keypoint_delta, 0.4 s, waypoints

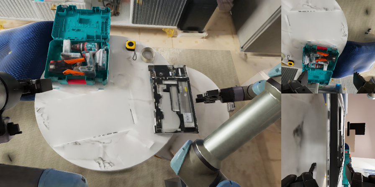R 389 945 368, -96 27 -6, -27 -96 -2, 59. L -240 462 195, -10 88 46, -98 -1 -19, 87. Camera 963, 8 92 38, 100 -9 0

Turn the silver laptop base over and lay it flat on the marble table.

R497510502497494498501493498 L500500500496500499504500501
